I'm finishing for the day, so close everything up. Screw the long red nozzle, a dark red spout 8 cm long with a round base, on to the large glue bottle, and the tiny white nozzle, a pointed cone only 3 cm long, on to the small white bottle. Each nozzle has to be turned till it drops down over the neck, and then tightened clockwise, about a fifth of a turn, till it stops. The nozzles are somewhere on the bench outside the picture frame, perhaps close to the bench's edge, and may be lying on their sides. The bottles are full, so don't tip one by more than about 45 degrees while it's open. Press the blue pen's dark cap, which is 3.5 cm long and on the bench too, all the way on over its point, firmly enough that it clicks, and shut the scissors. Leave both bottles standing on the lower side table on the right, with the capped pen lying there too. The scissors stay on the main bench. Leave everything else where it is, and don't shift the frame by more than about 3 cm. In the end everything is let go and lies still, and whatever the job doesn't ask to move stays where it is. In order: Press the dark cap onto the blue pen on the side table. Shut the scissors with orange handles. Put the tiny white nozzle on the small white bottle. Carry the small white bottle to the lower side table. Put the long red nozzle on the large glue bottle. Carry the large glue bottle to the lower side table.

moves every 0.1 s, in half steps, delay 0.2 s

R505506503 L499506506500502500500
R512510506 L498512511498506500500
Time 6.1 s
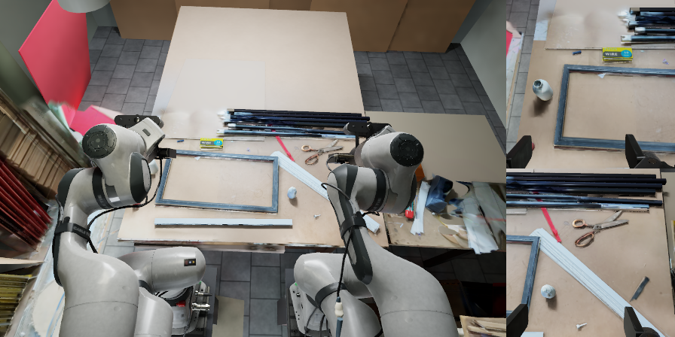C560 R578695373501588547600500498089e563646223 L423694374500588548600500500089e445646224

R525524513496500499500 L496528528497512503500
R537534518494502499500 L494536538495516503500
R544540523494502499500 L492542547493518504500
R547540524493502497500 L490544547493520506500
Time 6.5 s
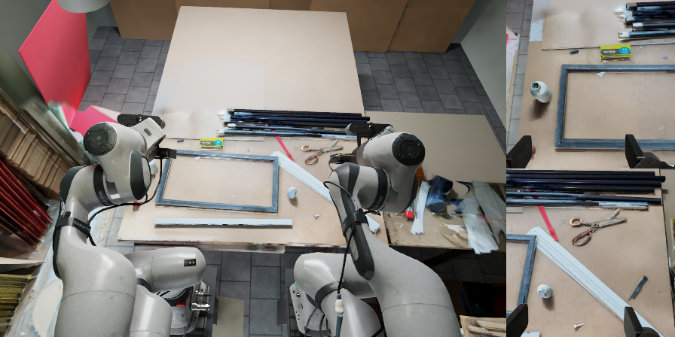C560 R582700375502589545600500497089e564643227 L422699378501589546600502493089e442641230

R546542522493502497500 L491544549495520505500
R547542524493500497500 L493546549495520503500
R547542524494500499500 L491544549493520504500
R546540522494502499500 L491544549493520506500
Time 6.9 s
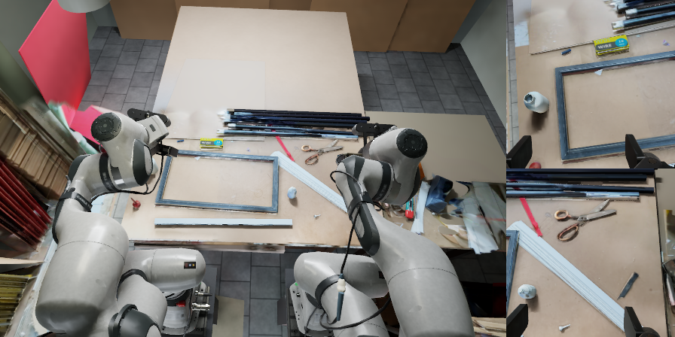C560 R591709380503591540600499496089e564634237 L421709387505591541597505478089e436630244

R547540524494502499500 L491546549495520505482
R547542524493502497500 L490546547495520503482
R547542524493500497481 L490546547493520504460
R545542525494500499481 L493544551493520504461
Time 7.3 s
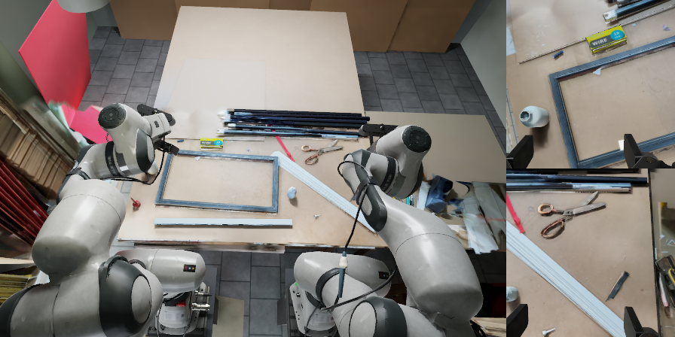C560 R601717384504593536600498494089e567627249 L419718397507593535593507463077e432623261

R546542522494502499460 L493546551495518505460
R545542525494502499462 L491546549495518503466
R543542525494500499460 L492546547495520503476
R543542525494500499469 L493544551493520504486
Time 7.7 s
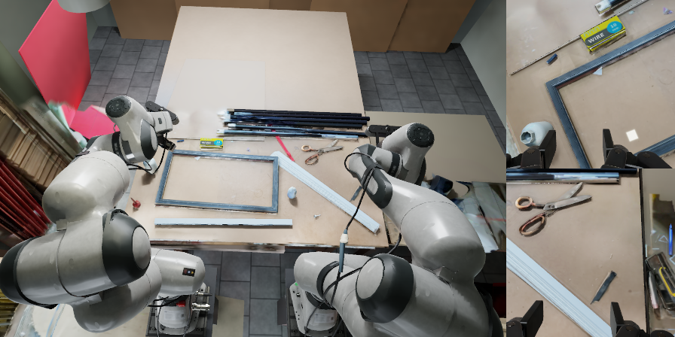C560 R611727388506595531600496493056e570622264 L417728406507595530586509450039e430619280

R545540525494502499479 L491546549493520506495
R543542527494502499489 L491548549493520506500
R543542527494500499500 L493546549495520503500
R545542525494500499500 L493546549495520503500
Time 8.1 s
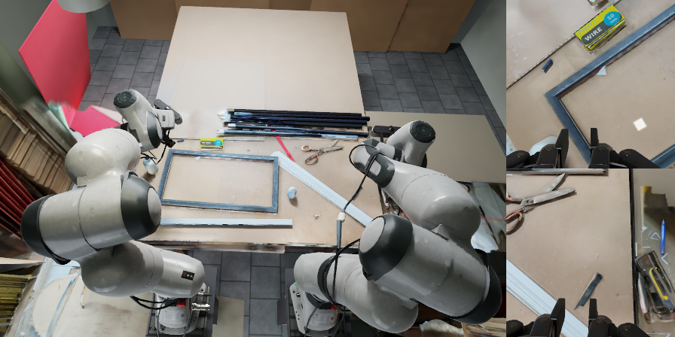C560 R620735393507596526600495491025e572619279 L415738416508597523577509437025e432620298

R545542525494502501500 L493546549493520504500
R545542525494502501500 L493546549493520504500
R545542526494500499500 L493544551493520504500
R543542527494500499500 L493546549493518504500
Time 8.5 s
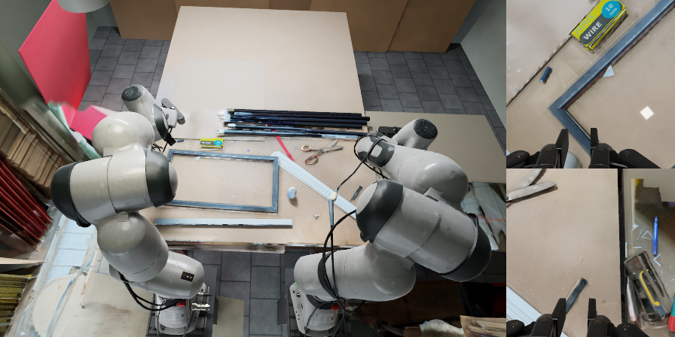C560 R630744397507597521599495490025e574620296 L414748426507598517566508425025e435624315

R543542525494502499500 L490548547493518504500
R545542525494502499500 L493546549495520503500
R544542523494500499500 L493546549493520504500
R545542525494500499500 L493546549493520504500
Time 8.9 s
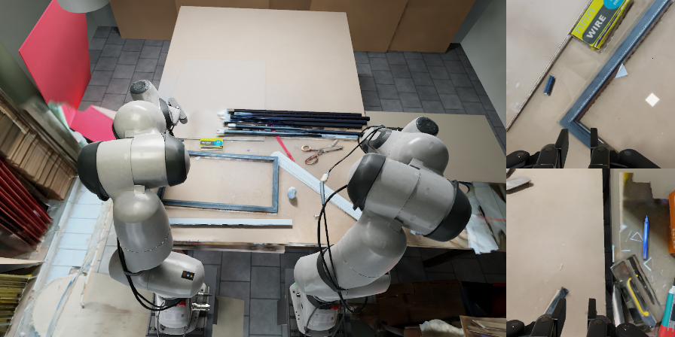C560 R639753402508598516599493489025e574624313 L412758435506599512554507416025e438632330

R543542525494502499500 L491546549493520504500
R543542525494502499500 L490546547493520504500
R543542525494502501500 L492546547493520504500
R545544525494502501500 L493546549493520506500
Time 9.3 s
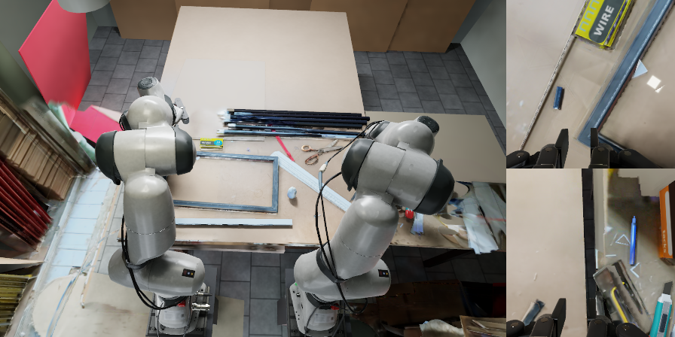C560 R648762406510599512599492489025e576632327 L410768445504600506540504409025e438642342

R545544525494500501500 L492544545493518506500
R543544525494500499500 L493540541493516504500
R543542525494502499500 L495526530496512501500
R543542527492502500500 L494516520498508500500
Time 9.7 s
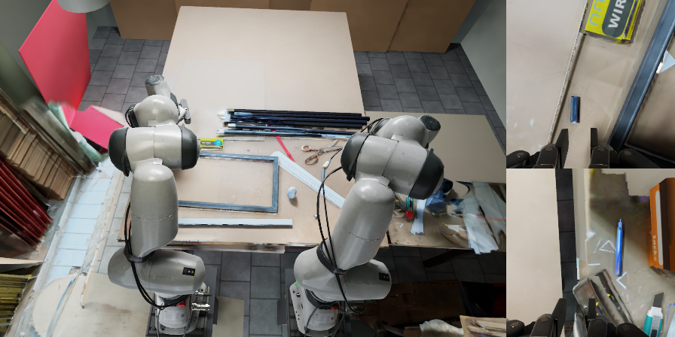C560 R658771410510599507599491488025e580641338 L409778454500600501527501404025e437652351

R541540525492502502500 L499504506
R536534521
R526526516498500500500
R519520512498500500500
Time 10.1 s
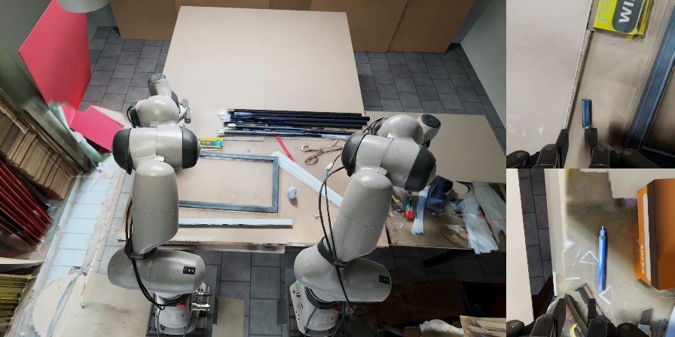C560 R667779415510599502599490487025e585650346 L408779456500600500524500403025e437656354

R515518513496500501500
R514516509
R512514507
R510512506498502500500
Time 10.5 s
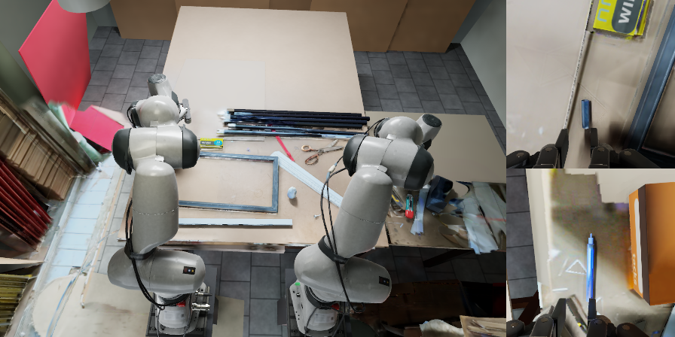C560 R671783417510599500599490487025e588656349 L408779456500600500524500403025e437656354

R508508506
R508508506
R509508504
R509510504498500500500
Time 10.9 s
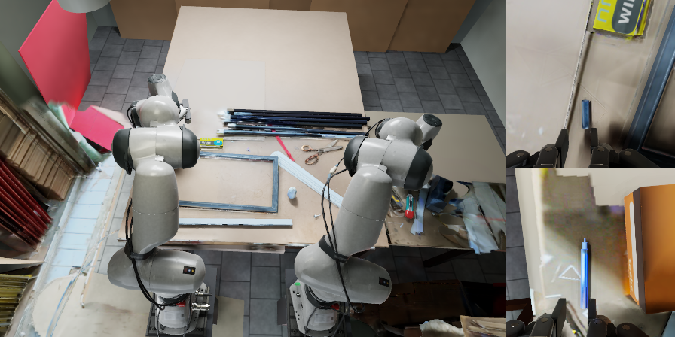C560 R672785418510599499599490486025e589659350 L408779456500600500524500403025e437656354

R503508503
R499504502
hold
hold
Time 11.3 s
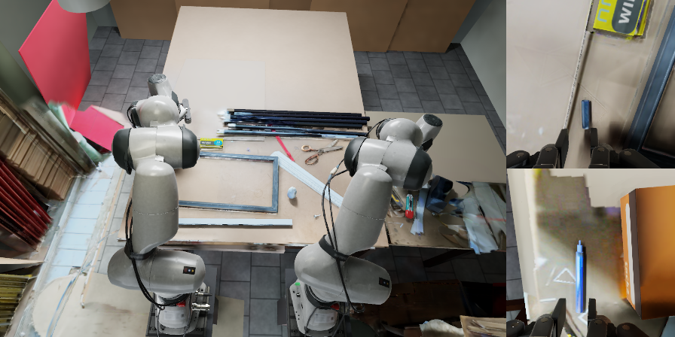C560 R674786418510599499599490486025e590661351 L408779456500600500524500403025e437656355

hold
R501506504 L502506500
R502512508 L506510499
R503528514 L508520498
R504536516 L508522498500498502500
R506530515 L506520499
R507522511 L504516499
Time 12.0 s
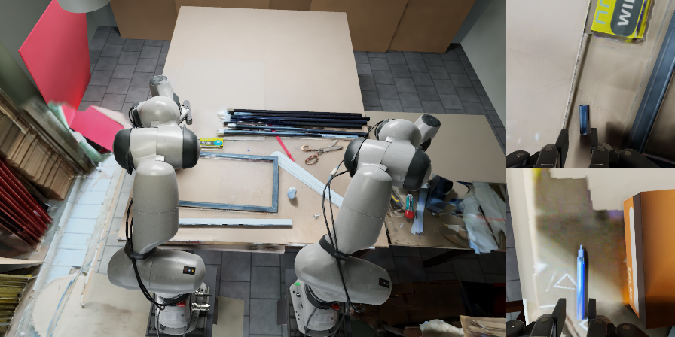C560 R674791420510599498599490486025e591663352 L410783456500600499525499403025e437657355

R504516507 L502512500
R501518506 L500514500
R501518506 L502512500
R501516506 L502510501
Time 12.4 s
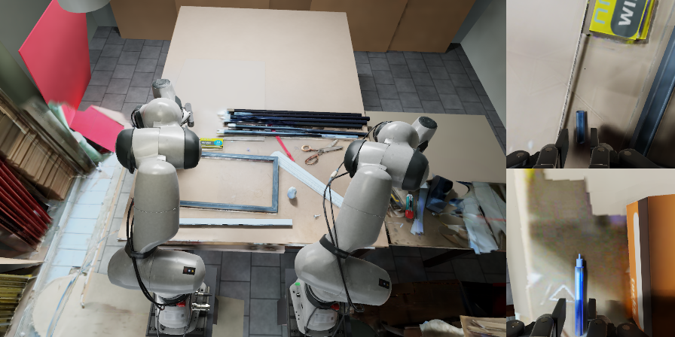C560 R674794422510599498599490486025e592667353 L410786455499600499525499403025e437659356

R503510503 L502506501
R503510503 L500508502
R503512503 L500510500
R500512502 L500508500
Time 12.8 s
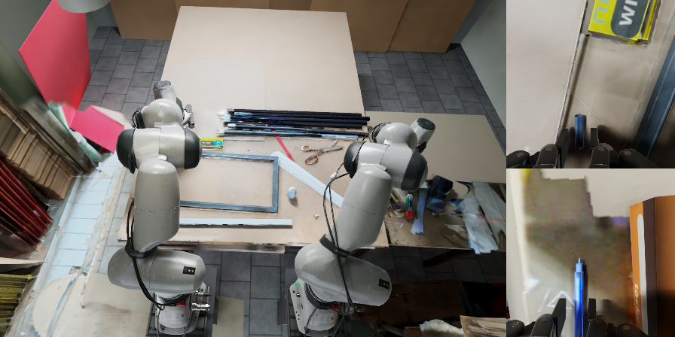C560 R675796422510599498599490486025e593669354 L411788455499600499525499403025e437660357

R501508504
hold
hold
hold
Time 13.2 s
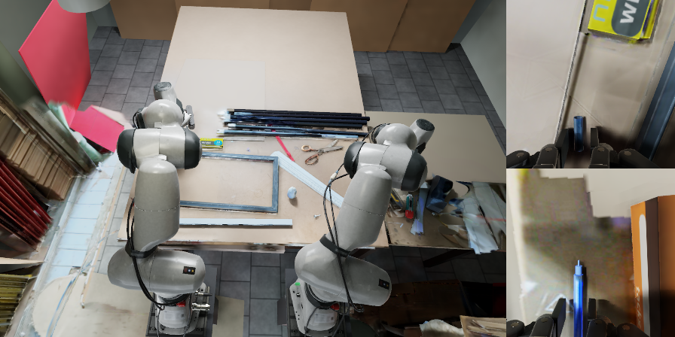C560 R675798422510599498599490486025e593670354 L411789455499600499525500403025e437660357

hold
R502504500 L500502500
R502506500 L500504500
R502508500 L500508500
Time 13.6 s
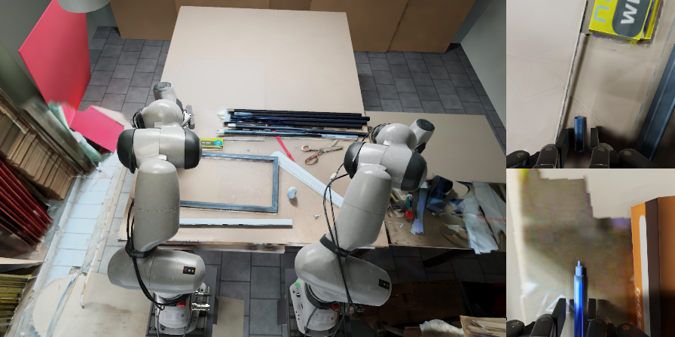C560 R675798422510599498599490486025e593670354 L411789455500600500525500403025e437660357

R500508502 L500510502
R500508502 L500510502
R502508501 L500508502
R502508500 L499508502
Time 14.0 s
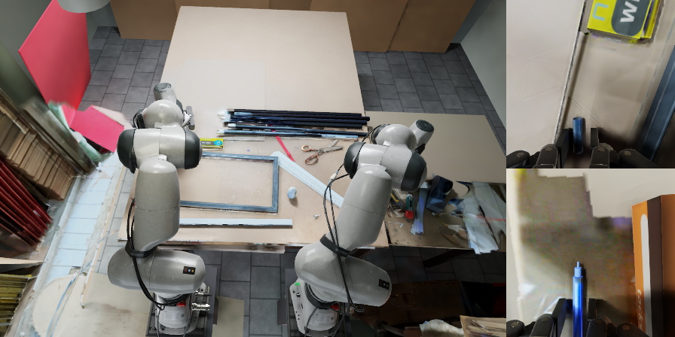C560 R675800422510599498599490486025e594671354 L411790455499600500525500403025e437661357

R502506501 L499510502
R500506502 L500510502
R500508500 L500514502
R500500500 L500500500
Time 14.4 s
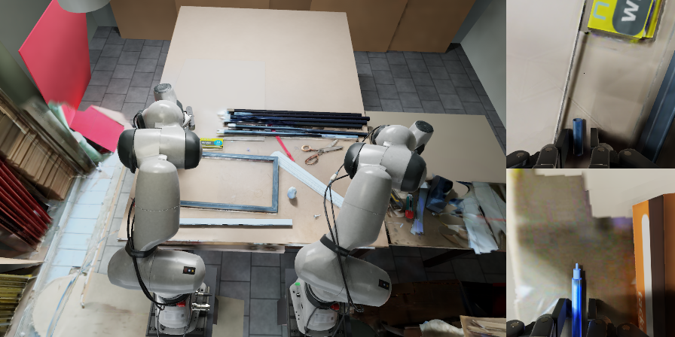C560 R675801422510599499599490486025e594672355 L411790455499600500525500403025e437661357

hold
hold
hold
R500502500
R500506500
R500508500
R500510498
R500500500
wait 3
R500500500500500500475 L500500500500500500475
R500498500500500500475 L500498500500500500475
R500500500500500500478 L500500500500500500477
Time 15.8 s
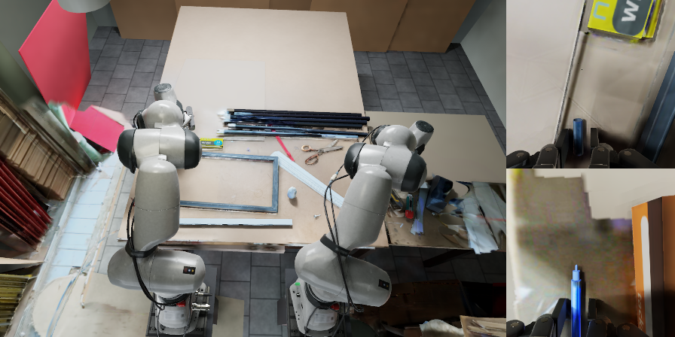C560 R675801423510600499599490486021e594672355 L411790455500600500525500403023e437661357

R500500500500500500489 L500500500500500500487
R500498500500500500492 L500500500500500500491
R500498500500500500492 L500500500500500500491
R500498500500500500492 L500500500500500500491
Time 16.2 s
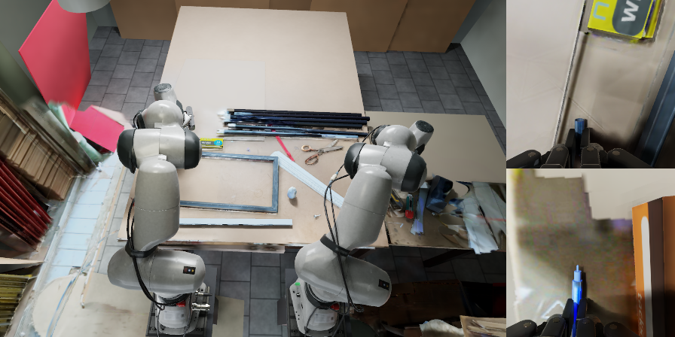C560 R675800423510600499599490486008e594672354 L411790455500600500525500403009e437660357

hold
R500488500 L500488500
R500478498 L500476500
R500450498 L512450497502504500491
R499430496 L524434497503508497491
R485428497499500502492 L547436491507516494491
R472438494499498504492 L559448490509520494491
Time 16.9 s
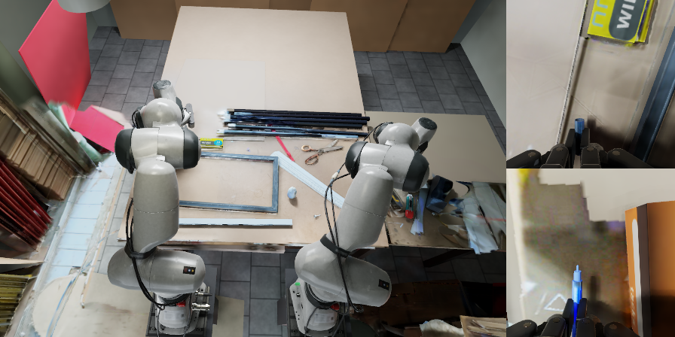C560 R676791423510600499599490486008e593667353 L413782455500600501522501402009e437656354

R457464491497496507492 L566472491513522493491
R446478490498496511492 L566486493513522493491
R437488492499496513492 L564496491513520493491
R435492493501496514492 L562498492511520493491
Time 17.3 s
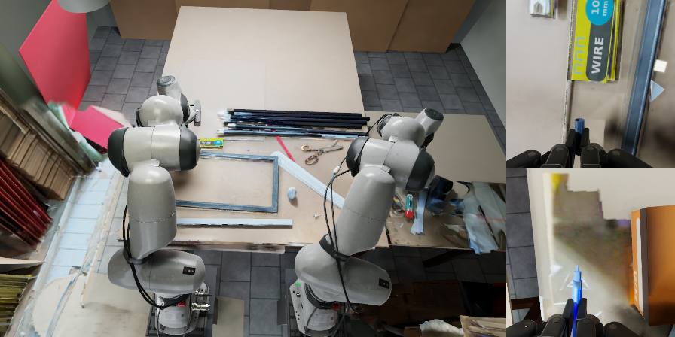C560 R667782422504600498599496489008e590658349 L427774453506599508506508400009e439647348

R432492491501496514492 L564498491513522493491
R433490493501494514492 L562498494512522491491
R431490493499494515492 L560498492512520491491
R431490493499496515492 L560498494511520493491
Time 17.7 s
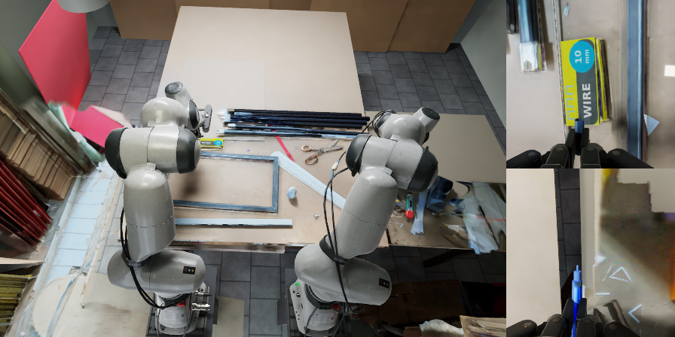C560 R654780420494600498600505492008e588652346 L441774452513598515490516402009e439643344

R433490493501496514492 L562496494511520493491
R432488491501496514492 L564498493510522491491
R432488491501494514492 L560498494512522491491
R433488493499494515492 L558498495513520493491
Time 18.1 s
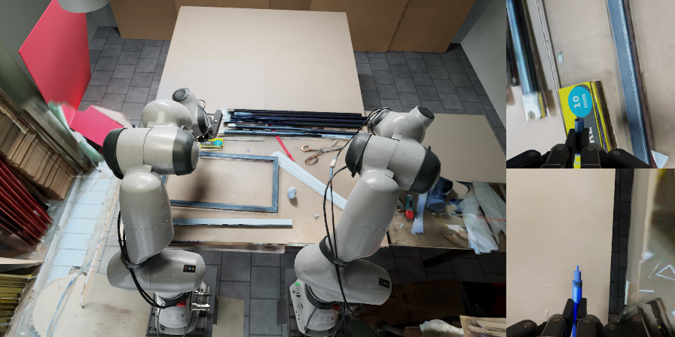C560 R639777419484599497599516496008e586648343 L454773450520596519475524406009e439642343

R431490493499496515492 L562496492513520493491
R433490493501496514492 L564494491511520493491
R433490493501496514492 L560492492510520491491
R430488492499496515492 L560492494510520491491
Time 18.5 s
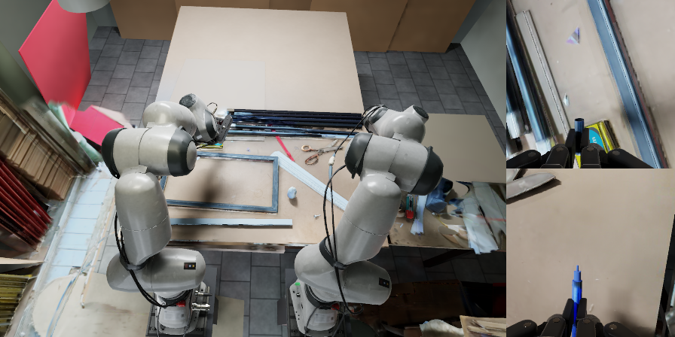C560 R625775418474597496597526500008e584644340 L468773448528593523462533413009e438641342

R431488493499494515492 L560492494512520491491
R431490493501494514492 L561494496513520493491
R433490493501496514492 L561494496511520493491
R433490493501496514492 L563492496511522493491
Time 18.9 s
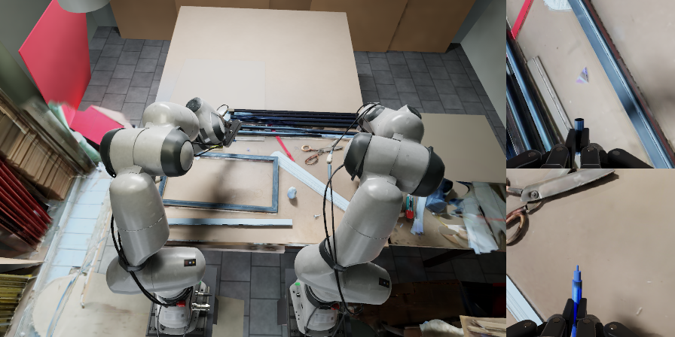C560 R610773416465593494593536504008e582641337 L481771447537589525451542423009e437641342

R433488493499496515492 L563490496510522491491
R433488493499496515492 L561492496512520491491
R433488493501496514492 L561494496512520491491e465520518
R433488495501496514492 L563494496510520491491e461524519
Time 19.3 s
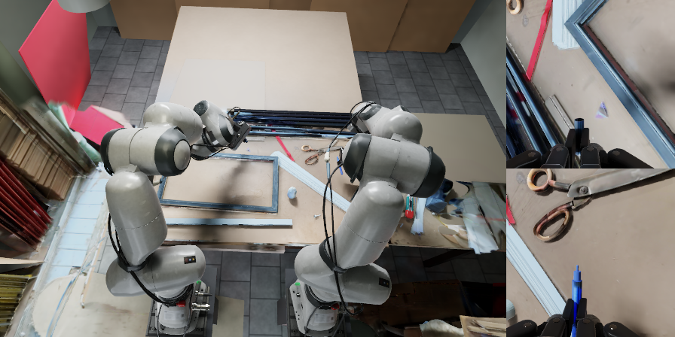C560 R596770415455589492589545507008e580638335 L495768445545586525441550436009e434643344

R433490493501496514492 L558494495511520493491
R433490493499496515492 L559494497511520493491
R433490493499496515492 L567492495511520493491
R431488493501496514492 L563492496510520491491e469536524
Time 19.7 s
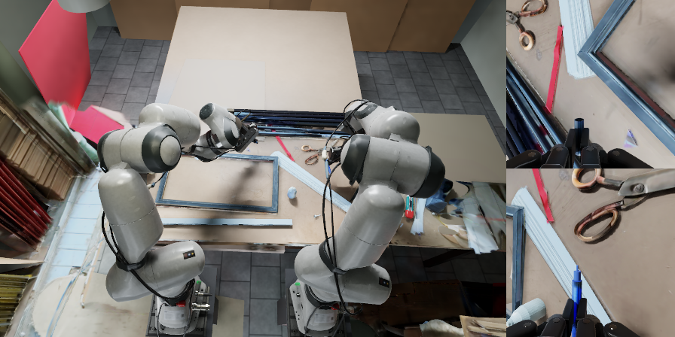C560 R582768413447584490584554510008e578637334 L508767443553581524435558450009e428647347

R431488495501496514492 L557494497510520491491e461542527
R433488493499496515492 L557494497510520491491
R433488495499496515492 L560496494511520493491
R435490495501496514492 L570490494511520493491
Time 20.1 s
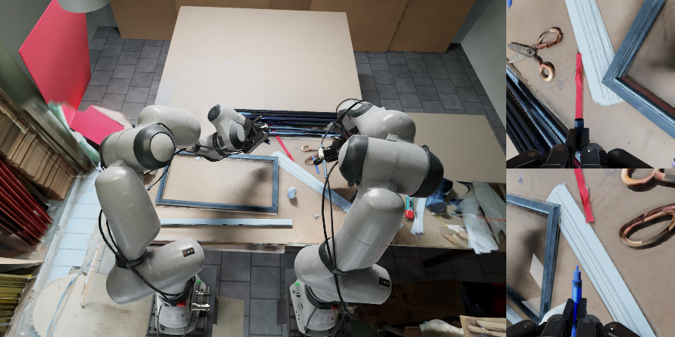C560 R568765412439578487577562512008e576636333 L521765442561576521432564466009e425653351

R460496495502498508492 L537498500505512497491e482534519
R465498500499498506492 L527506500503510497491e476540520
R464498502500498508492 L528506496505512497491
R458498504500498508492 L539502493505510495491
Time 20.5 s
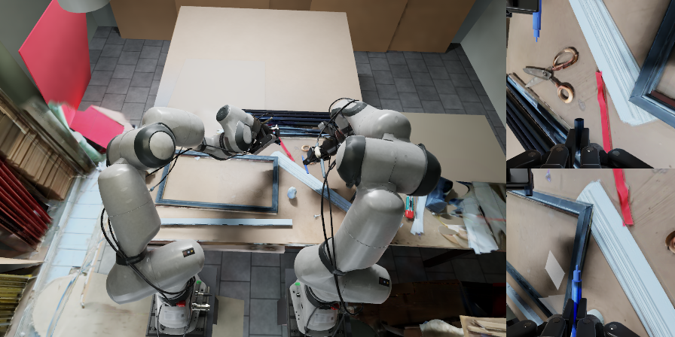C560 R558764411434574486573567514008e575636333 L531763440566573518430568478009e424658354

R471506507 L535504492503506497491
R479508509 L521510495e494526512
R479510509500500502492 L513514495e487530513
R481508508 L512512497500502498491
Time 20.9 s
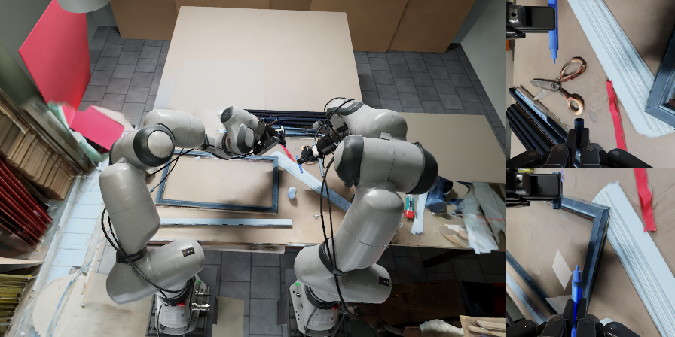C560 R551764411432572485570570515008e574636334 L538764438568571516430570484009e423663357

R488506509 L509510496
R493504506 L510504498
R491506506 L508508498
R490510511 L507512496
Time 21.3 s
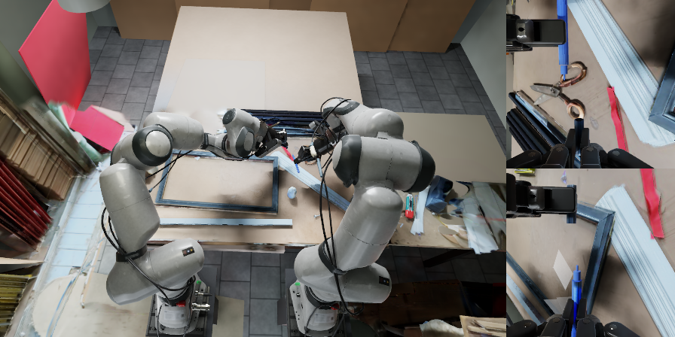C560 R548765412432571484570570516008e574637336 L541765437569571515431571485009e422666358

R488510511 L507514494
R494508508 L506510499e499512506
R499502502 L500508502e495512505
L497506503
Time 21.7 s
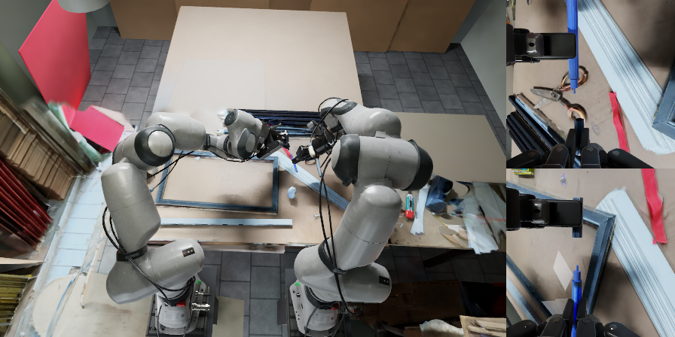C560 R547766413432571484570570516008e573638337 L542766436569571515431571484009e422667359

L498506500
hold
L498506500
L498504500
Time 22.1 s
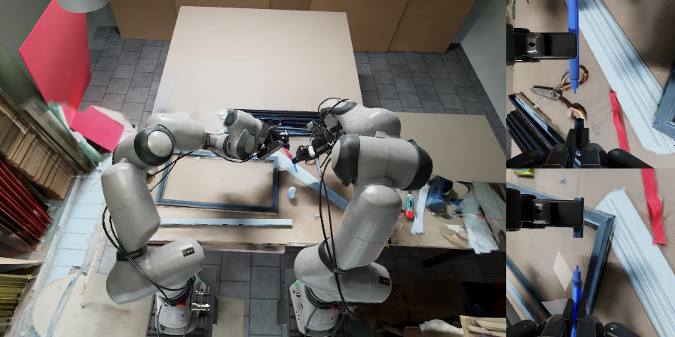C560 R547766414432571484570570516008e573638337 L542766436569571516431571484009e422668359

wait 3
R499500502 L502498501
L504496501
L506494501
L504494499
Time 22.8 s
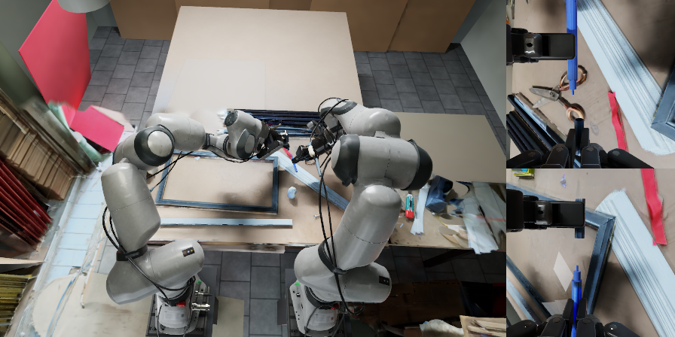C560 R547766414432571485570570515008e573638337 L542766436569571515431571484009e422668359

R499500506 L503496495
R498500511 L502498489
R497500513 L501498487
R496500511 L501498487
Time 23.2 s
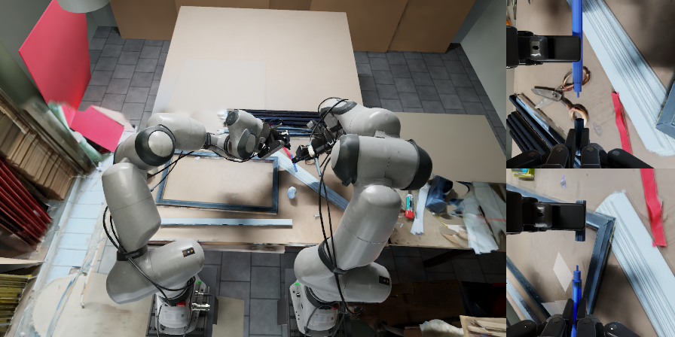C560 R547766415432571485570570516008e573638337 L543766436569571515431571484009e423668359

R494498512 L503500485
R494498512 L501500485
R494498512 L501498485
R494498512 L499498488
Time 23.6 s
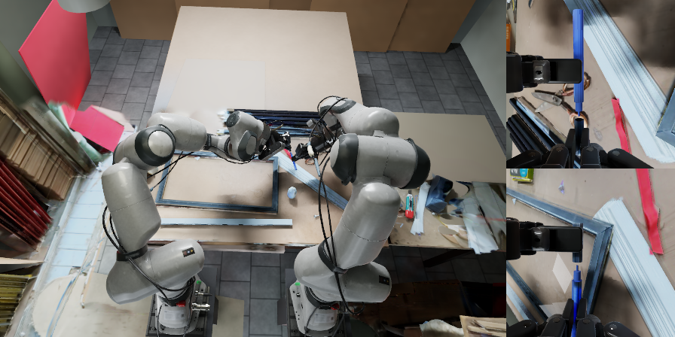C560 R547767417432572485570570515008e573640339 L544765433569571515431571484009e423667359

R495498513 L502500483
R496498511 L501500485
R495498513 L502500483
R496498517 L505500478
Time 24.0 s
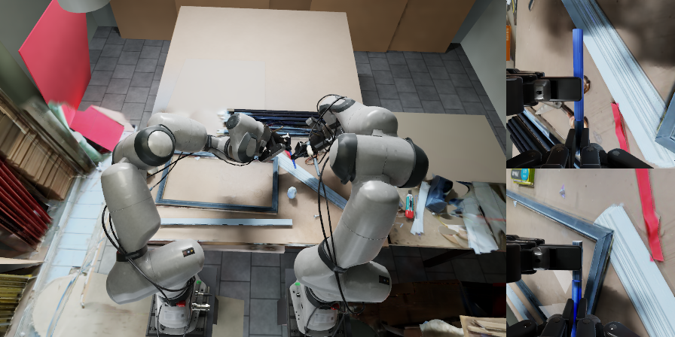C560 R546766419432571484569570515008e573641340 L544765432569571516431571484009e423666358

R495500522 L507500476
R496500526 L508502472
R500500500500500500492 L500500500500500500491
hold
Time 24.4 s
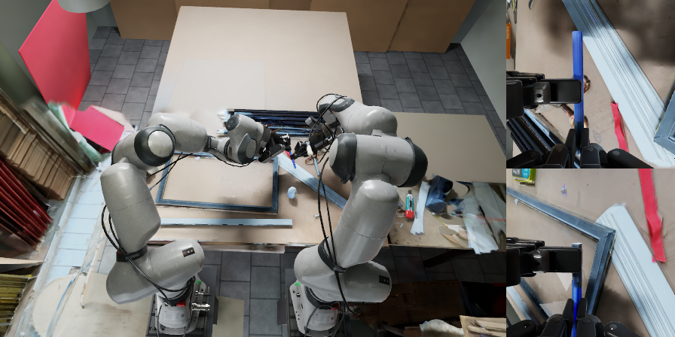C560 R545766419431571483569571516008e573641340 L543765432569571517431571484009e423665358

hold
hold
hold
hold
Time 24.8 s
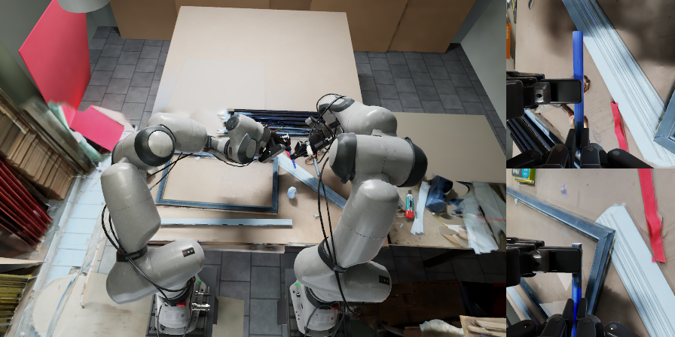C560 R546766419431571483569571516008e573641340 L543765432569571517431571484009e423665358

hold
hold
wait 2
L498498500500500500514
L498498500500500500507
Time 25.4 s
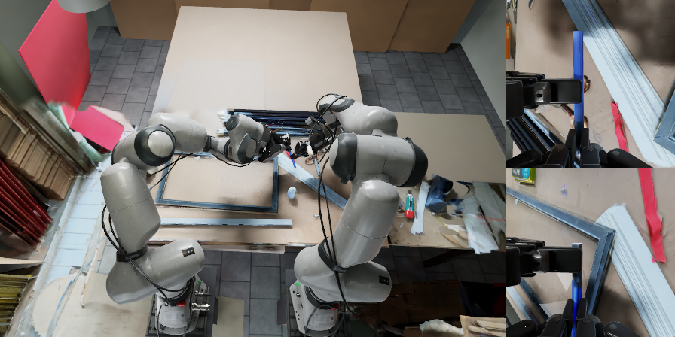C560 R546766419431571483569571516008e574641340 L543765432569571517431571484009e423665358

L487488497500500500515
R502502501 L476478493500500500507
R517504502499500496492 L465472483494498501508
R531506501499502494492 L464472476488496501500
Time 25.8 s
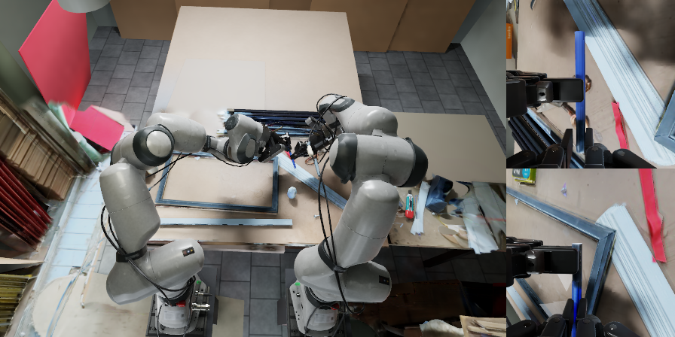C560 R546766419431571483569571516008e574641340 L542763431569570517432571484021e421664357

R550508503500502492492 L477484470479494499500
R558508503500504492492 L486498466475492498500
R564510504500504490492 L496510466471492499500
R564510504499504488492 L500512465469492497500
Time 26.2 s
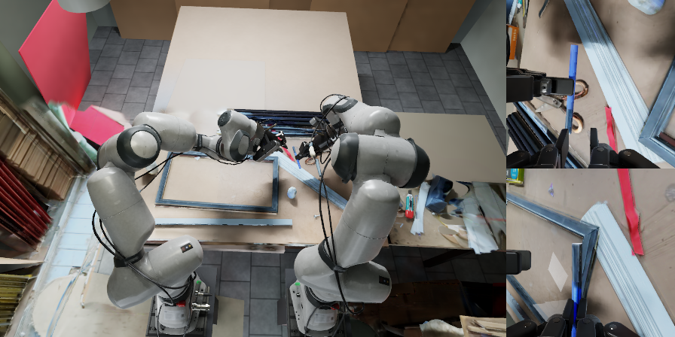C560 R555768419435574485573567514008e575641340 L536760426569572511433569471024e415660353

R565512505501504487492 L500512465467492497522
R563510504499504488492 L497512468468490495522
R564510504499504488492 L498510466469490497539
R564510504500504490492 L500510465469490497530
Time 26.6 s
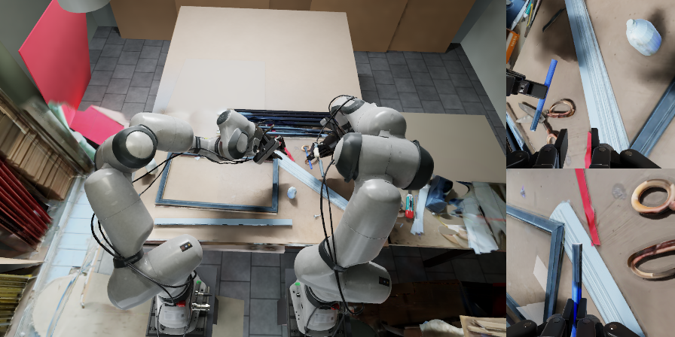C560 R568770420441580488579560511008e577641340 L536762418570571498438561451036e413661353

R563512504500504490492 L498510466469490497523
R566512503499504488492 L498510466468490495514
R565510505501504487492 L498514464468492495505
R563510506499504488492 L498512466469492497500
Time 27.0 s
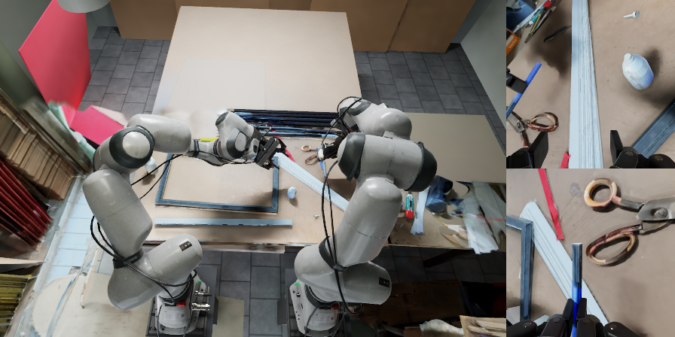C560 R582772421447584490584553509008e579642340 L536765411573568488444548433068e410663353

R564512504500504490492 L499510467469490497500
R565512505500502490492 L499510467469490497500
R564510504499504488492 L498514466469490497500
R564508504499504488492 L496514466469490497500
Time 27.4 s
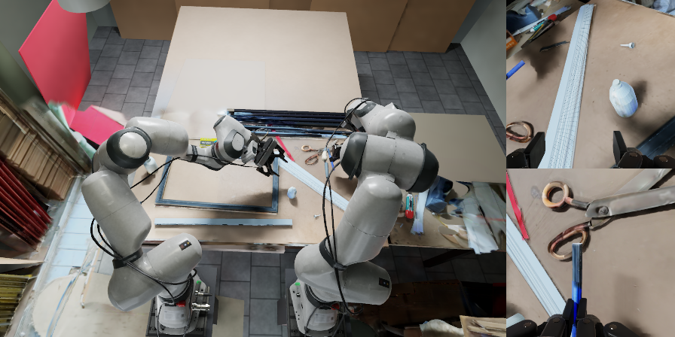C560 R595774422454588492588547506008e581644341 L536767403576561477450532420068e408667354

R564510504499504488492 L499512467469492497500
R566512503499504488492 L498512466469492497500
R566512503499504488492 L498512472470492497500
R563510506502504489492 L498510474475492498500
